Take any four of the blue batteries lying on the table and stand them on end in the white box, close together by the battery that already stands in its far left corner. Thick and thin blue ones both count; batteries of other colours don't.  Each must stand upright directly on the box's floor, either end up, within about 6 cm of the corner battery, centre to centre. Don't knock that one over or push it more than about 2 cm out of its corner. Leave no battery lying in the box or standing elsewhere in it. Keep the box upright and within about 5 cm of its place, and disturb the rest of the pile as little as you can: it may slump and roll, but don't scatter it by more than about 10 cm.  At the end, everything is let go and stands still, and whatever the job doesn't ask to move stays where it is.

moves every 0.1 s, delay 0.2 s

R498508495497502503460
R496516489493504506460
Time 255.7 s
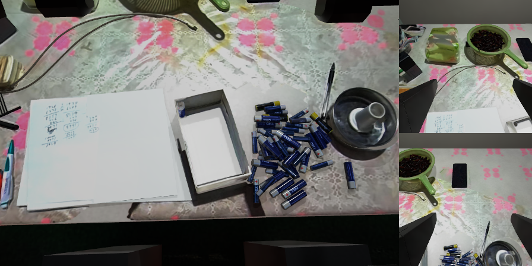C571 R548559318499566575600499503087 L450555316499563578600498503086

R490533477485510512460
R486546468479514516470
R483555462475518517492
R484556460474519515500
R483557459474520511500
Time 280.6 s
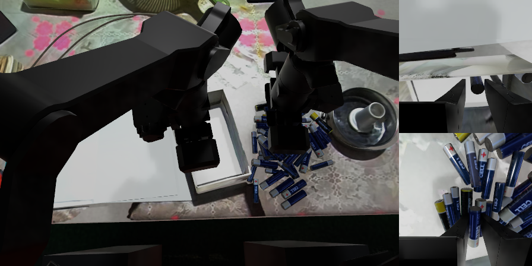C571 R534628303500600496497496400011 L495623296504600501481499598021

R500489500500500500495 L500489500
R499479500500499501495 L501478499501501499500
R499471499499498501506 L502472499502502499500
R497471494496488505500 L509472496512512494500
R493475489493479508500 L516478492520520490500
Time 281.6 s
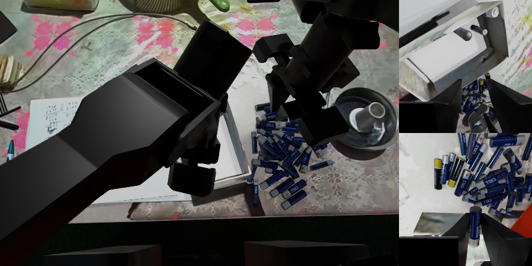C571 R530608296481596479547490413011 L507605290537583542522448583029

R494489492500486511500 L525481485540523488500
R498495496500494505500 L518485490530516491500
R499498499 L512490493519510494500
L506494497509504497500
L502499498503501500500
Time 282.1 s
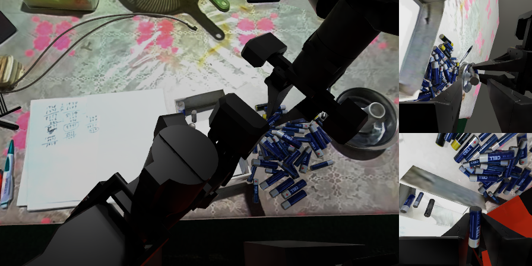C571 R527603292470591471568499426011 L518596285568542561530409529029

hold
hold
hold
hold
L502501503
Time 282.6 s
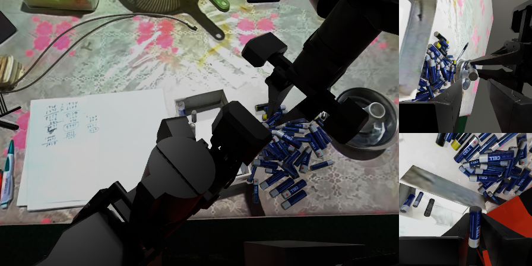C571 R527603293470591471567499426011 L519596284568541561530409528029

L505502504
L509506508
L512507510499499500500
L511506509
L507504506
L503503503500500500495
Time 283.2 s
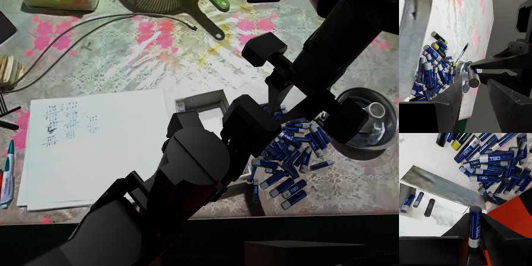C571 R527603293470591472567499426011 L523599288567542561530409529029

L501501502500500500495
L500502500500500500491
L500501500500500500491
L500501500500500501492
L500500500500500500494
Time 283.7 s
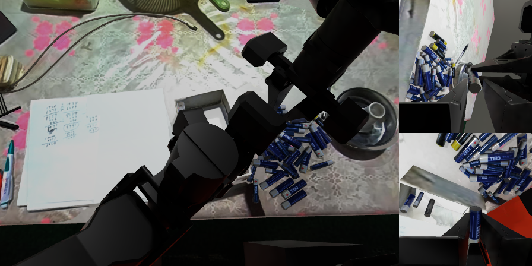C571 R527603293470591472567499426011 L524600289567541561530409529013

R500499499500500500514 L500501500500500500495
R500498500500500500510 L500501500500500500495
R502495502 L498498498500500500495
R504492505 L495497496500500500495
R510490506501502499500 L492497494498500502506
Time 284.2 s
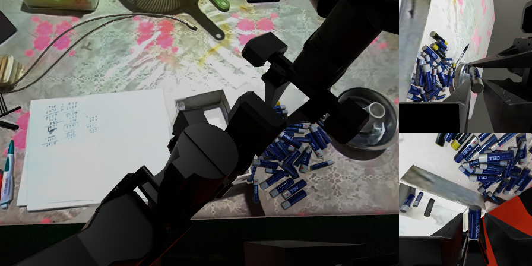C571 R527602293470591471567499426017 L523599289567541561530409528011

R516491505502503498500 L489497495497499504500
R527506497505507493500 L485501503490497513500
R535520490507510489500 L482506511484496521500
R544532485509515485500 L478507516478495526500
R548535483510518484500 L477509518475494527500
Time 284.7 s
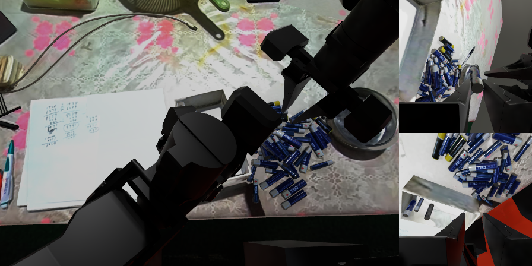C571 R537603292475594478561498421020 L517600289556560557544420541011

R549536482510520484500 L476509518473494527500
R547534483509520484500 L477510517472495526500
R534525487506515488500 L477508517472496523500
R521516492504510492500 L478508516471496521500
R510506498503504497500 L484506512478497515500
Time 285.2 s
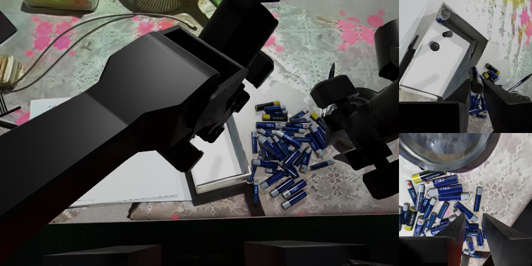C571 R559619283498600497533498405020 L505604298516596523564472572011

R503502500 L489504507486497510500
L496502503494499504500
L499500502
hold
hold
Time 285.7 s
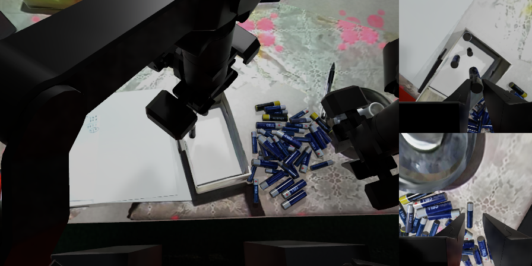C571 R561621282500600499530499405020 L500606301501600500563499578011

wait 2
R500502500 L501505500
R498505499 L500509499
R498512499 L500520499500500501500
R498516499 L500529499
R499518499 L501531500
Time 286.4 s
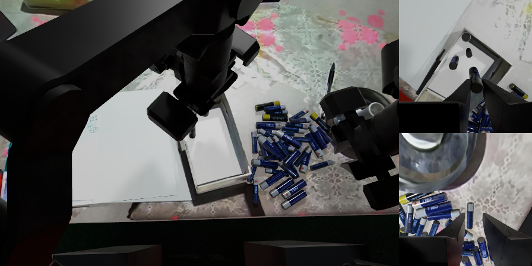C571 R561623282500600499530499405020 L501609301501600500563499577011

R499517500 L500529501
R500513500 L500520501
R500509500 L499514500
R500505501 L500507500
R500504500 L500504500
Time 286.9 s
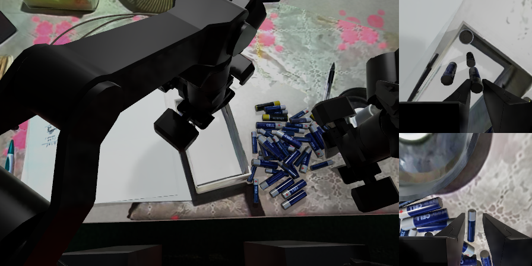C571 R561630282500600499530499405020 L501621301500600500564500577011

R501502500500501499495 L500502500500500501514
R501502499500501499495 L499503499500499501512
R500501499499500500492 L499502500500499500506
R500501500499500500494
R500500501500500500495
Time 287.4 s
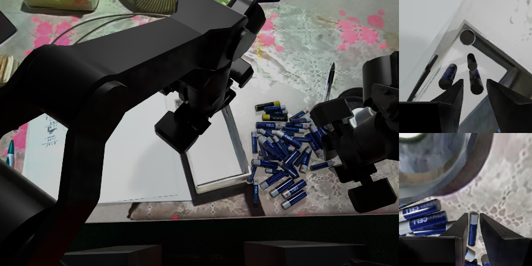C571 R560631282501600499529499404010 L501623301500600501563500578019

R500500500500500500495
R500494500500500500495 L500494500
R500489500500500500495 L500488500
R499478502500499501495 L501478499501500499500
R497471501500499501506 L502472498502501498500
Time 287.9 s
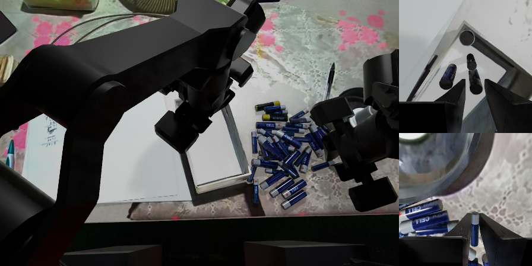C571 R561629282501600500529499404008 L501621301500600501563499578022

R484469504497494505500 L507473493511502493500
R472471507495488509500 L512478489518503487500
R461469512494484513500 L518481484526504480500
R455467512492482514500 L520481481529505475500
R452467513491482515500 L522481478530506472500
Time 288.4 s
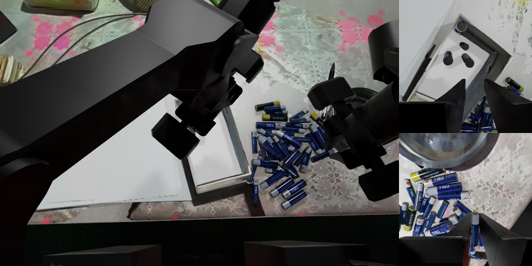C571 R551615285490599493543498410008 L505609297516596523563472572022

R451469513490483515500 L521480478529506472500
R458479512491486513500 L520481479526506471500
R465488510493489511500 L519481479524507471500
R480497506496494506500 L514486485518505479500
R491501502498497503500 L509490489511504486500
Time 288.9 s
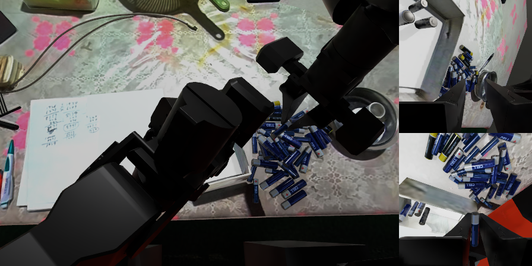C571 R530602292472592474565498424008 L516599287560556558540417538022

R497502500 L504494496505502493500
L502498498502501497500
hold
hold
hold
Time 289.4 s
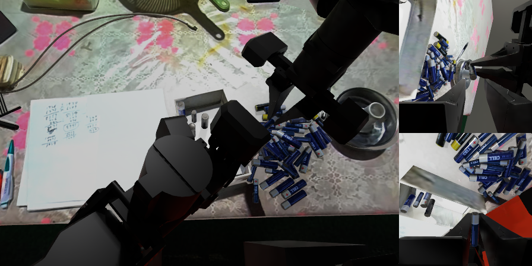C571 R527603292470591472567499426008 L518596284568541560530409527022

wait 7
L502502502
L505503504499500501500
L510505508
L513506511
L511505509
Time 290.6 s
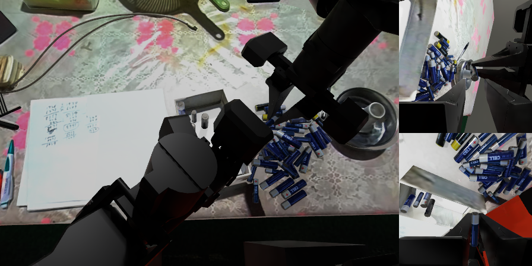C571 R527603293470591472567499426008 L520598286568543560531410529022

L507503507
L504502504500499500495
L502500502500499500495
L501499501500500500491
L500500500500500500493
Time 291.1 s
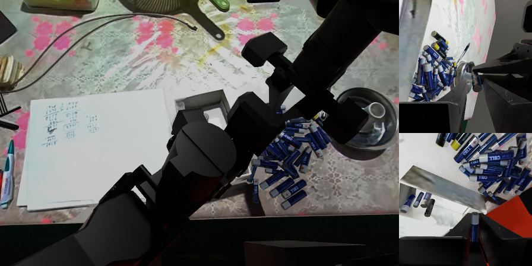C571 R527603293470591472567499426008 L523600289567542561531409529014

L500500500500500500494
L500499500500500500495
R500500500500501500514 L500500500500500500495
R500499500500501500511 L500499501501500500495
R502495502500500500506 L498498498500500500506
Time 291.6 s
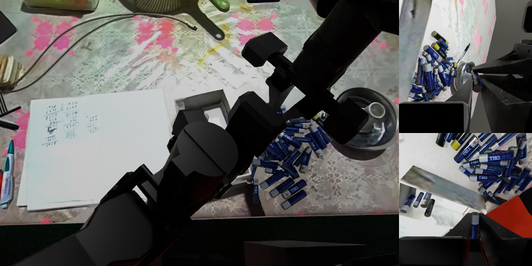C571 R527603293470591472567499426013 L523600289567543560531410529008

R505492504 L495497496
R511487506501501498500 L491497495500500503500
R516484509503501497500 L489497496499500506500
R529485510510504491500 L486502506495501517500
R539487510515506486500 L484506516492502528500
